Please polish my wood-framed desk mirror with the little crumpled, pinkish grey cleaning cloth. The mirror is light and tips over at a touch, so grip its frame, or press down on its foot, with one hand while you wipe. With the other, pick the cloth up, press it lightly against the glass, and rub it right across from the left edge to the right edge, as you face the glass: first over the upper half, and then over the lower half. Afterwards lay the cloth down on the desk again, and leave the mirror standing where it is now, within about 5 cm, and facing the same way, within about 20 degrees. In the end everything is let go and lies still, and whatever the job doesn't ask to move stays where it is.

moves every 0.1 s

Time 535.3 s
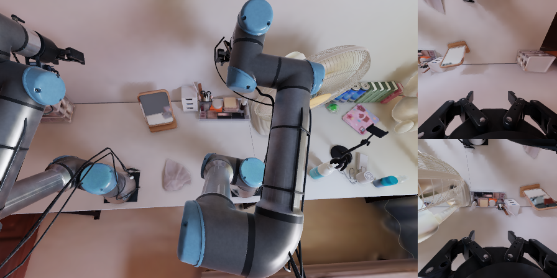C565 R527635398499588548400501497087 L377631392498585552400499497088

R496504497499500500460 L501503499501502500460
R493507493499500500460 L503506498501503499460
R490510490498500500460 L504510497501505499460
R487513487 L505512497502506499490
R488512488498500500466 L505511497502506499460
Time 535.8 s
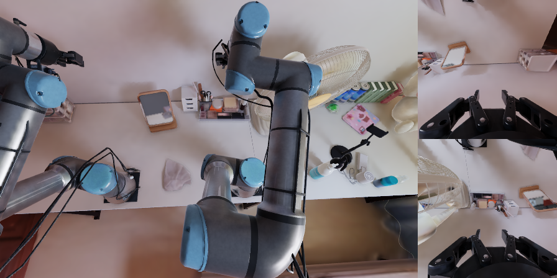C565 R525637396499588547400501497054 L378633391500585553400500501054

R487513487497500500479 L505512497502506499460
R487513487497500500492 L505512497502506498460
R486514486497500500493 L505512497502506498460
R486514486 L505513496502506498460
R486515485497500500500 L505513496502507498474
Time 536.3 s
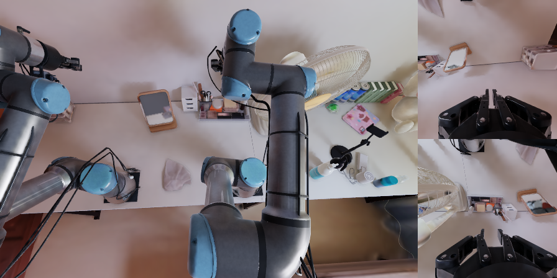C565 R521641392499589545400501497040 L380636390505584555400502507010

R485515485 L506513496502507499488
R485515485497499500500 L506513496502507499493
R485514486497499500500 L506513496502507499500
R486514486497499500500 L506513496502506499500
R486514486 L505513496502506498500
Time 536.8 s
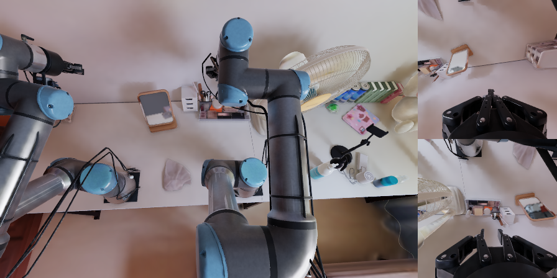C565 R517645388499591542400500496040 L382640389510582556401503514000

R486515485497500499500 L505513496502506498500
R485515485 L505514497502507498500
R485515485497500499500 L506514497502507498500
R485515485 L506514497502507499500
R485514486497500500500 L506513496502507499500
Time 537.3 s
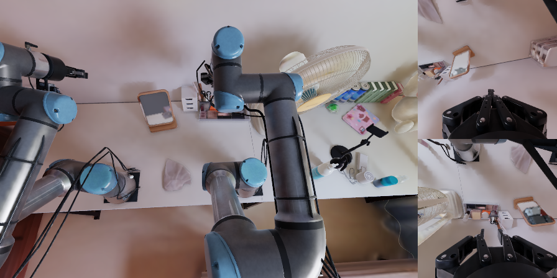C565 R512650384500592539400501496040 L383644388516581556402504521000

R486514486 L506513496502507499500
R486514486497500500500 L505513496502507499500
R486515485497500500500 L505513496502507498500
R486515485497500500500 L505513496502507498500
R485515485497500500500 L506513496502507498500
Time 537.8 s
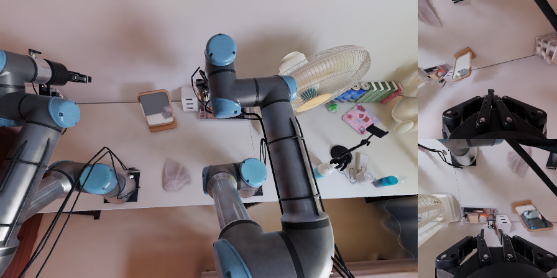C565 R508654379499593537400501496040 L385648387521580557404505528000

R485515485497500500500 L506513496502506498500
R485515485497500500500 L506513496502506499500
R485515486497499500500 L506513496502506499500
R486515486497499500500 L505513496502507499500
R486515486497499500500 L505513496502507499500
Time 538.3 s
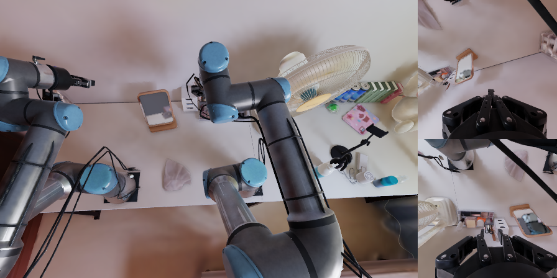C565 R503658375499594534400501496040 L387652386526578557406506534000

R486515486497500500500 L505513496502507498500
R486515486497500499500 L506514496502507498500
R485515486497500499500 L506514497502507498500
R485515486497500499500 L506514497502507498500
R485515486497500500500 L506514497502507499500
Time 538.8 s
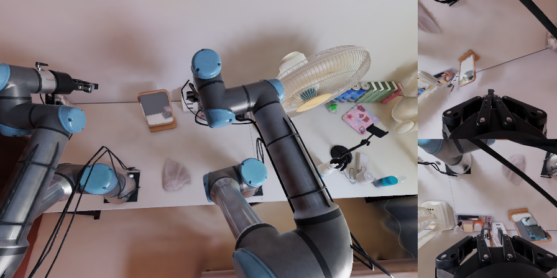C565 R499662371499595531400501496040 L388655385532576556409507541000

R485516485497500500500 L505514496502507499500
R486515486 L505514496502506499500
R486515486497500500500 L505514496502506499500
R486515486 L506514496502506498500
R485515486497500500500 L506514496502507498500
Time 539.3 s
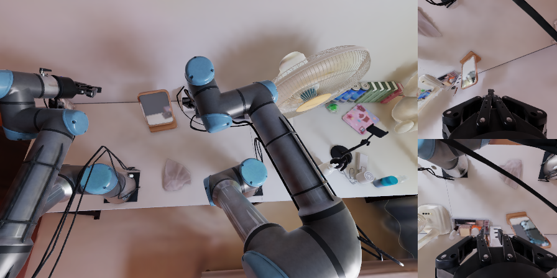C565 R495667367499596529400501496040 L390659384536575556412507548000

R485515486497500500500 L506514496502507498500
R485515486497499500500 L506514496502507498500
R485515485497499500500 L505513496502507499500
R485515485497499500500 L505513496502507499500
R486515486497500499500 L505513497502506499500
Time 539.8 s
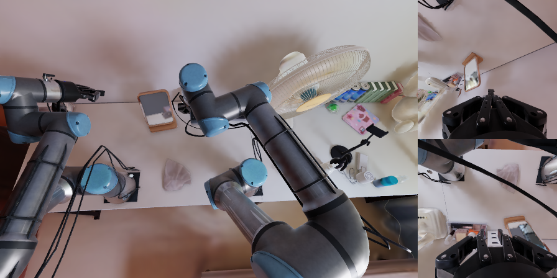C565 R490671362499597526400500495040 L392663383542573555416508554000

R486515486497500499500 L505513497502506499500
R486515486497500499500 L506514497502506498500
R485515486 L506514496502507498500
R485515486497500500500 L506514496502507498500
R485515486 L506514496502507498500
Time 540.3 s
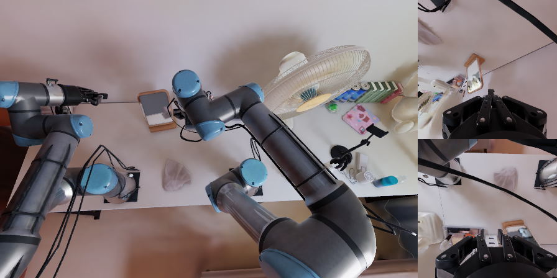C565 R486675358500597523400501495040 L394667382547571553420508560000

R485515485497500500500 L506514496502507499500
R485515485497500500500 L506514496502507499500
R485515485497500500500 L505513496502507499500
R485515486497500500500 L505513496502507499500
R485515486497499500500 L505513496502506498500
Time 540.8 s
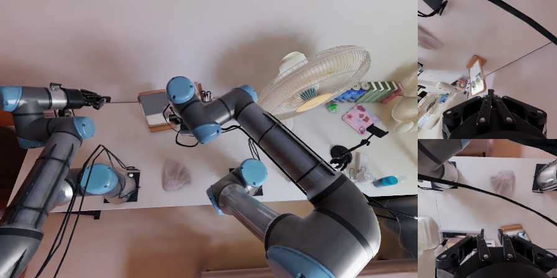C565 R482680354500598520400501495040 L395671380551569551425507565000

R485515486497499500500 L505514496502506498500
R485515485497499500500 L506514496502506498500
R485515485497500500500 L506514496502507498500
R485515485497500500500 L506514496502507499500
R485516485497500500500 L506514496502507499500
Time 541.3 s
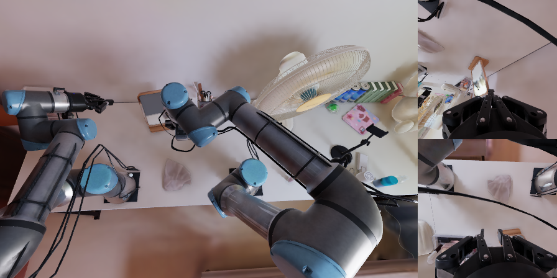C565 R477684350499599517400500494040 L397675379556567549430507571000

R486515486 L505513496501507499500
R486515486497500500500 L505513496501507498500
R486515486 L505514496502507498500
R486515485497500500500 L506514496502507498500
R486516485497500500500 L506514496502506498500
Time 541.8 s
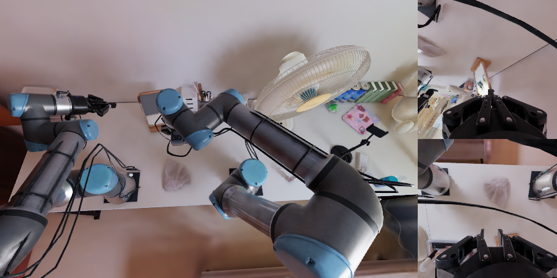C565 R473688346499599514400500494040 L399679378560565546435507576000

R486516485497500500500 L506514496502506499500
R486516485497500500500 L506514496502506499500
R486516485497499499500 L506514496502507499500
R486515485 L506514496502507498500
R486516485497499499500 L506515496502507498500
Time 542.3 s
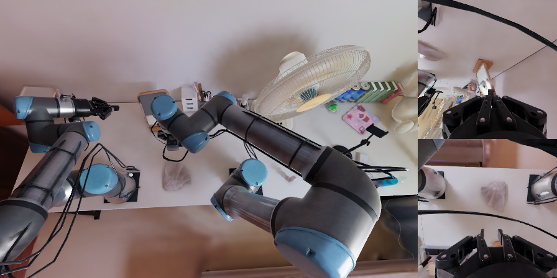C565 R469693341500599512400501494040 L401683377564563543440506580000

R487516485 L506515496502507498500
R487517485497500500500 L507516496502507498500
R487517485 L507516496502507499500
R488517485 L507517496502506499500
R488517485498500500500 L507517496502506499500
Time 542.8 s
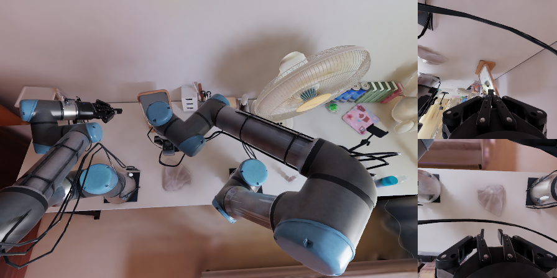C565 R465698337500600509400501494040 L403688376568561540446506584000

R488517485 L507517496502506498500
R488517486497500500500 L507517496502507498500
R489518486 L508517496502507498500
R489518486 L508518496502507498500
R489518486 L508519497502506499500
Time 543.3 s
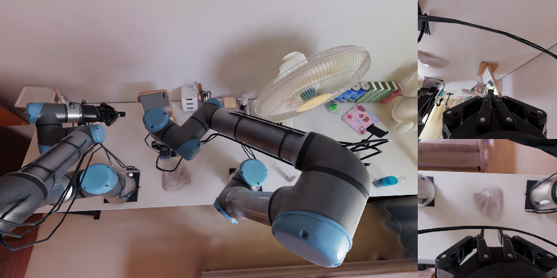C565 R462703333500600507400500494040 L405693375572559536452505588000

R490519485498500500500 L508519497502506499500
R490519485 L509519497502506499500
R490519485498500500500 L509519497502506499500
R490519485 L509519497501506499500
R490518486498500500500 L509519497501506498500
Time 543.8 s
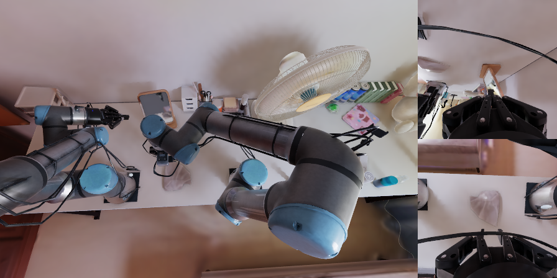C565 R459708329500600505400500494040 L407698374575558533458503591000

R491519486 L509519497501506498500
R492519486498499500500 L509519497501505498500
R492520486 L509519497502505499500
R492520486498500500500 L509519497502505499500
R492520486 L509519497502505499500
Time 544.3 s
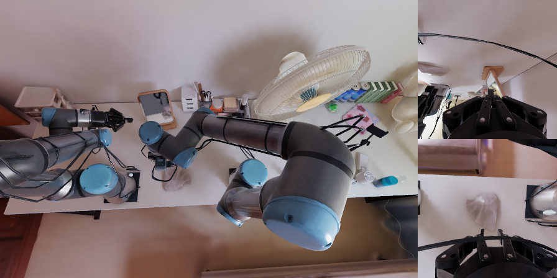C565 R456714325500600503400500493040 L410704373577556529463503593000

R492520486 L509519498501505499500
R493520485498500500500 L509520498501505499500
R493520486 L509519498501505499500
R494520486 L509519498501504499500
R494519487 L508518498501504499500
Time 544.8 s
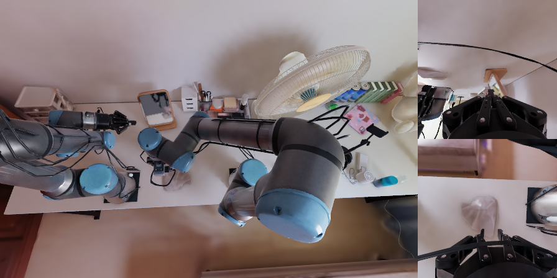C565 R454720321500600502400500493040 L412709373579555526467502595000

R495518488 L508517498501504499500
R495517489 L508516498501503499500
R496516489499500499500 L507515499501503499500
R496514490 L506514499
R497513491 L506512499
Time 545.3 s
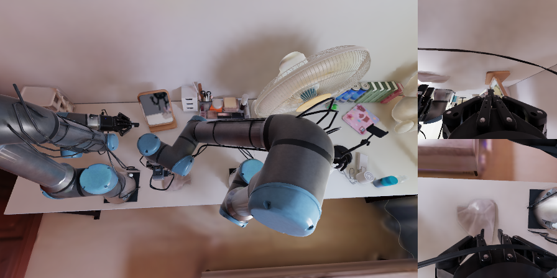C565 R452724317500600501400500493040 L415714372581554524470501596000

R497512492 L505511499501502500500
R498511493 L505510499
R498510494 L504509499
R498509494 L504508499500502500500
R498508495 L503508499
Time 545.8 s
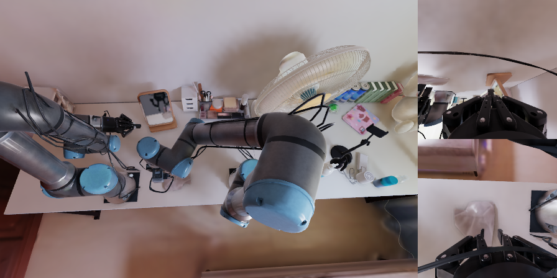C565 R452727315501600501400501493040 L416717372581554523472500596000

R498507495 L503507499
R499506496 L503506500
R499506496 L503506500500501499500
R499505496499500500500 L503505500
R499505496 L503505499
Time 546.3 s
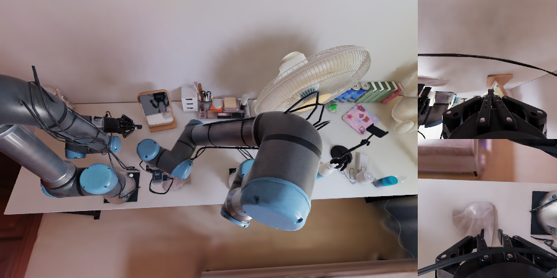C565 R451729314501600501400501493040 L417719372581553522473501596000

R499505497 L502505499501501500500
R499505497 L502504499
R499505497 L502504499
R500504497 L502504500
R500504497 L502504500
